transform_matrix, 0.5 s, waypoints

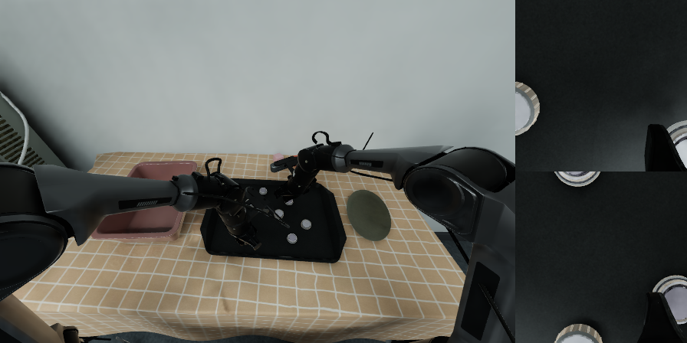R 406 -103 36, 24 11 -96, 44 -90 0, 31. L 261 45 41, 12 -14 -98, -76 -64 0, 28. Camera -2 13 534, 73 -1 -68, -1 -100 0
right matrix: 0.866 0.441 0.237 0.406 0.426 -0.897 0.114 -0.103 0.263 0.003 -0.965 0.036; gripper: 0.031
left matrix: 0.634 -0.765 0.115 0.261 -0.752 -0.645 -0.135 0.045 0.178 -0.001 -0.984 0.041; gripper: 0.028

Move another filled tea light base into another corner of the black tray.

right matrix: 0.880 0.442 0.172 0.397 0.434 -0.897 0.086 -0.103 0.192 -0.001 -0.981 0.050; gripper: 0.042
left matrix: 0.490 -0.868 0.084 0.261 -0.859 -0.497 -0.125 0.104 0.150 -0.011 -0.989 0.051; gripper: 0.017
